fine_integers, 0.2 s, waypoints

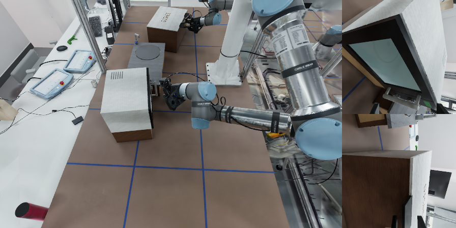R 323 -364 223, 79 -46 -40, 41 -9 91, 35. L 452 493 316, 66 -49 -58, 46 -34 82, 87. Camera 380 1125 1014, 2 -57 -82, -100 -4 0
32284,-36390,22320,16958,11257,5872,3486,45238,49257,31636,19958,10012,5219,8690

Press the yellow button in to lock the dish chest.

28290,-36812,22120,13794,12429,5533,1,45226,49275,31614,19946,10010,5215,8721
